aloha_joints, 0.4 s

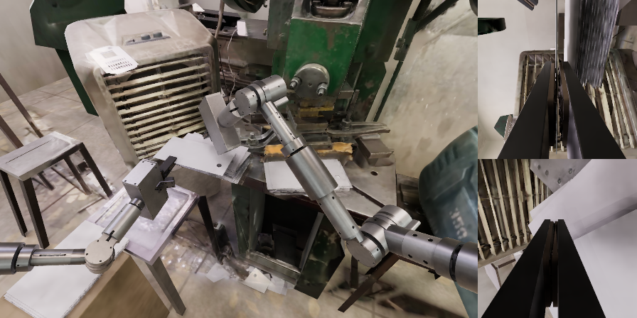R joints 157 -116 -86 -69 3 79 96, 672 94 118, 60 38 -71, -60 -37 -71, 0. L joints 64 66 -23 -103 66 62 -25, 592 200 80, 95 -32 2, 3 1 -100, 1. Torso joints 142. Base. Head 0 42. Camera 82 -2 544, 74 0 -67, -1 -100 0
[1.109, 1.159, -0.394, -1.802, 1.146, 1.084, -0.431, 0.02, 2.740, -2.029, -1.508, -1.199, 0.057, 1.373, 1.677, 0.00, 0.142, 0.000, 0.000, 0.000, 0.000, 0.731]

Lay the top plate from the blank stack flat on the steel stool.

[1.133, 1.096, -0.407, -1.833, 1.154, 1.064, -0.471, 0.00, 2.740, -2.029, -1.508, -1.199, 0.057, 1.373, 1.677, 0.00, 0.142, 0.000, 0.000, 0.000, 0.000, 0.730]
